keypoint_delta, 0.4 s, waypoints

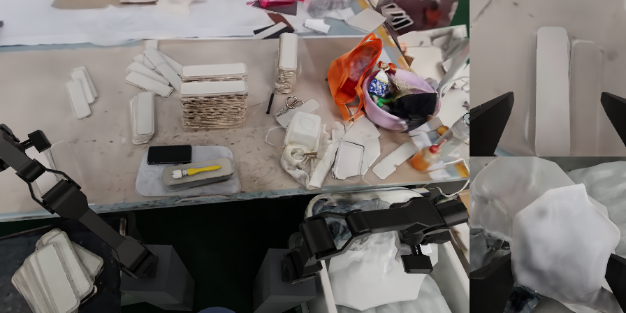R 508 820 228, 34 94 -2, -7 0 -100, 73. L -682 802 507, -29 87 39, 80 0 60, 86. Camera 947, 1 84 54, 100 -2 0

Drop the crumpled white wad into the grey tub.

R564577381520497479476503497 L500500500496500497504500503
